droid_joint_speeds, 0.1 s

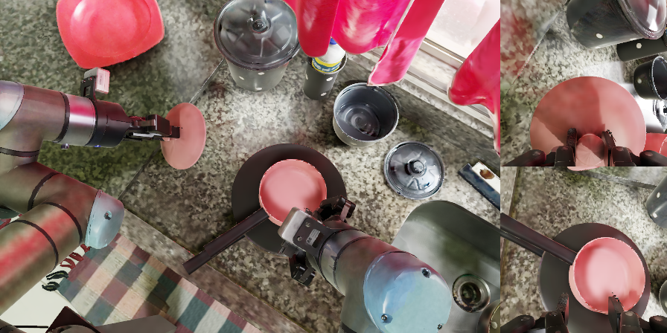R joints 110 -90 114 -134 -74 109, 436 69 399, 21 36 -91, 97 2 23, 41. L joints 99 -90 137 -166 -121 150, 459 372 336, 49 -45 -75, 34 -69 64, 26. Camera 296 83 1108, 24 16 -96, 55 -84 0

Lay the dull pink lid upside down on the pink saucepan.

[-0.23, -0.21, 0.32, -0.99, 0.60, 1.25, 0.54, -0.35, 0.33, 0.22, -1.78, -0.27, -1.29, 1.00]
